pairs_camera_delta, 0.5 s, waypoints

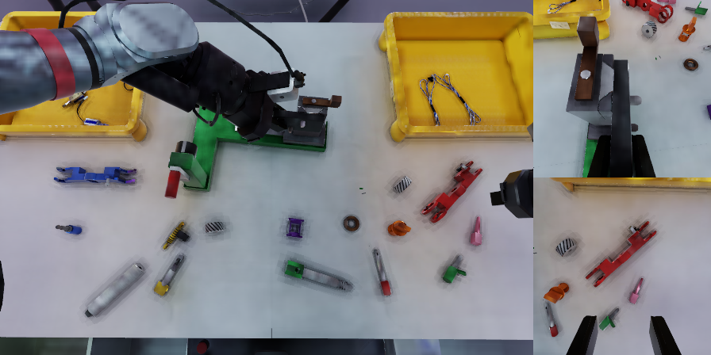R 390 32 456, 2 17 99, 100 -3 -2, 45. L 29 -108 554, 72 28 64, -12 95 -29, 14. Camera 602, 0 -29 -96

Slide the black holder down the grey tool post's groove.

L: position x=+0 y=+0 z=+0 rotation rx=+0.0 ry=-0.2 rz=+0.0 grip=+15
